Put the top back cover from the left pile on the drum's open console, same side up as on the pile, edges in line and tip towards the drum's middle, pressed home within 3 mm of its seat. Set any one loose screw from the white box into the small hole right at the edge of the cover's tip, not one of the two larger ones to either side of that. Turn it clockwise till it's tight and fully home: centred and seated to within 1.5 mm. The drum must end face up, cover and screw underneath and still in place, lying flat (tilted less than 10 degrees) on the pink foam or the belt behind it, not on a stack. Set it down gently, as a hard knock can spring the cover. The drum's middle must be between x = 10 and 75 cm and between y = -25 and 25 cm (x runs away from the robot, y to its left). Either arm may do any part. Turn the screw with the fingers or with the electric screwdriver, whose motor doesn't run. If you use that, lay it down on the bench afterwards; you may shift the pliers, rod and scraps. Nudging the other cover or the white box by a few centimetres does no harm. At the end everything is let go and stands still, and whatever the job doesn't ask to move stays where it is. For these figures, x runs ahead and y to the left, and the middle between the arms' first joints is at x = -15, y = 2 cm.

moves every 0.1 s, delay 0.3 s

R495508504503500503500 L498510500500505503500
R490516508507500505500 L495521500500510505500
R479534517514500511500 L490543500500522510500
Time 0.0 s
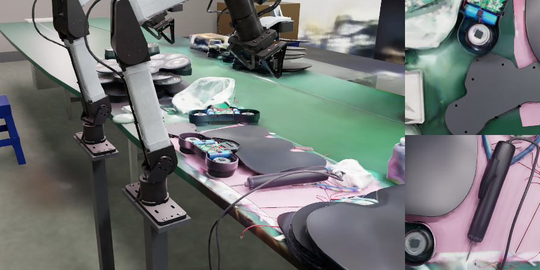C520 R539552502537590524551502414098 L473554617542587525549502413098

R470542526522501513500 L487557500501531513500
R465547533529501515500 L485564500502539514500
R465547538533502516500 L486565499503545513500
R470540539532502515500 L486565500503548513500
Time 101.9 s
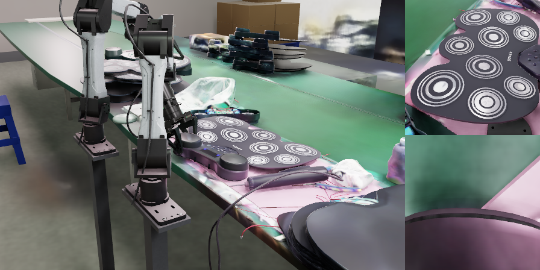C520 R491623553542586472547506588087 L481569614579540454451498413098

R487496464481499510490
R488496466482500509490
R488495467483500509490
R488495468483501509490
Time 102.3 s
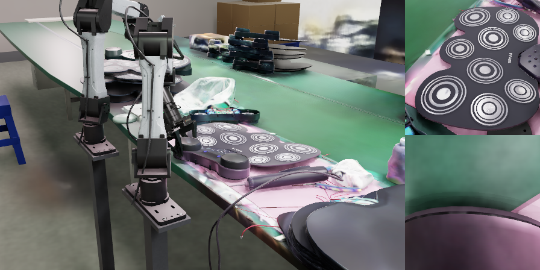C520 R491625551543585469545509589087 L481569614579540454451498413098

R488495468483501509490
R489495469484501509490
R489495469484501508490
R489495469484501508490
R489495469484501508490
R489495470484501508490
R489495470484501508490
R491497475488500506490
R493499480491500504490
R494501483494500502490
R495502486496500501490
R496503490498500500490
R496502491
R497503494501501498490
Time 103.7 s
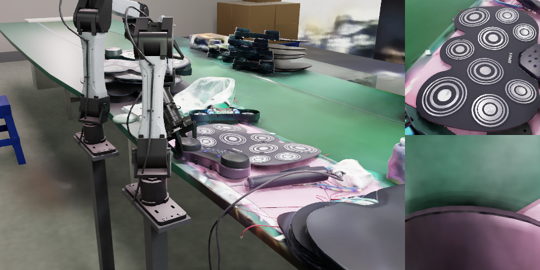C520 R491625551543585469544510589087 L481569614579540454451498413098

R498504497502501497490
R499505501504501496490
R499505502505502496490
R499505501505502496490
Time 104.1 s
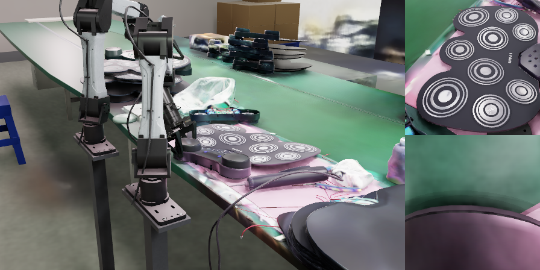C520 R491625551544585470543510590087 L481569614579540454451498413098

R499504502505502497490
R499503502504503497490
R499503503504503497490
R499503503504503497490
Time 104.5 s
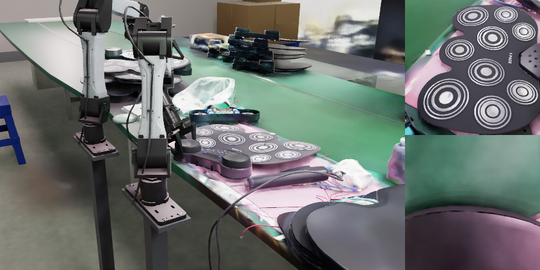C520 R491626550545584471542509590087 L481569614579540454451498413098

R499503503504503497490
R499503503504503497490
R499503503504503497490
R506497511510504494490
R512490520515506490490
R516487526519507487490
R519484532523509485490
R519484532524509484514
R519483533524509484511
R518484531523509485509
R519483532523510485500
